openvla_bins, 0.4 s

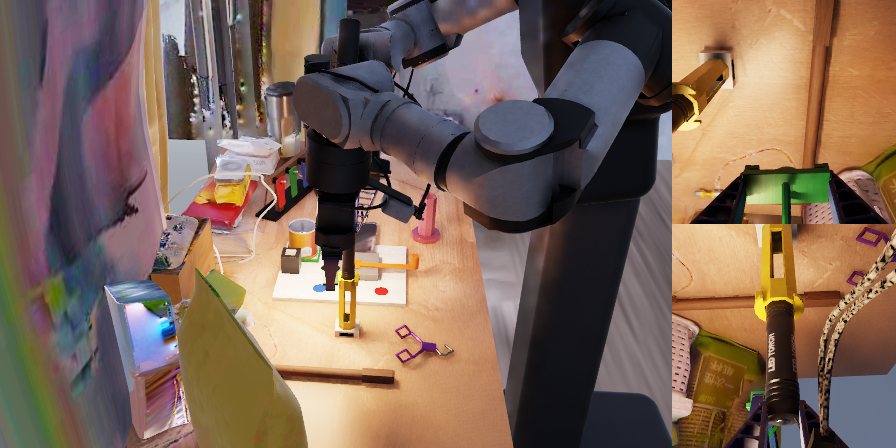R 22 5 1107, -7 100 -7, 99 6 -10, 20. L -6 75 1040, 0 86 51, -2 51 -86, 48. Camera 759, 0 -86 -51

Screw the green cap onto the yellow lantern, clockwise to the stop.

127 130 127 135 127 127 0 128 128 128 128 128 128 13
